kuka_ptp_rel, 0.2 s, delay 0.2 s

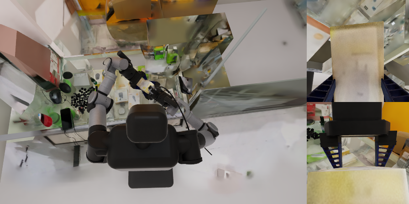R joints -19 -42 35 -121 -28 27 -93, 431 -3 142, 65 71 -25, 76 -61 23, 79. L joints -72 26 -28 -53 79 95 11, 447 11 124, -13 -49 -86, 76 -61 23, 73. Camera -35 -41 1206, 30 -1 -95, -3 -100 1

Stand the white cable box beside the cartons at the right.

R: PTP_REL {A1 0.05, A2 0.04, A3 0.06, A4 0.07, A5 0.01, A6 0.01, A7 0.01}
R: GRIP(59.9)
L: PTP_REL {A1 -0.03, A2 0.02, A3 -0.06, A4 0.03, A5 0.11, A6 -0.04, A7 0.02}
L: GRIP(103.4)
